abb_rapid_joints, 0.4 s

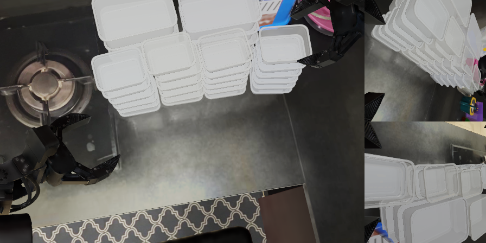R joints -49 -46 31 -57 -5 1 89, 536 -322 223, 7 65 -76, 99 -11 0, 103. L joints 5 26 -2 -129 -6 45 -63, 406 112 195, 37 -73 -57, -89 -46 1, 103. Camera 200 -12 1023, 24 -5 -97, -18 -98 0
T_ROB_R: MoveAbsJ [-48.9,-45.6,30.8,-57.4,-4.9,0.7,89.4], vmax, fine, tool0;
T_ROB_R: g_MoveTo 103.0;
T_ROB_L: MoveAbsJ [5.5,25.6,-2.2,-128.8,-6.2,44.9,-63.1], vmax, fine, tool0;
T_ROB_L: g_MoveTo 103.0;

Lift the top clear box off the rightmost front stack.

T_ROB_R: MoveAbsJ [-49.7,-46.0,33.6,-55.6,-6.0,-0.9,88.2], vmax, fine, tool0;
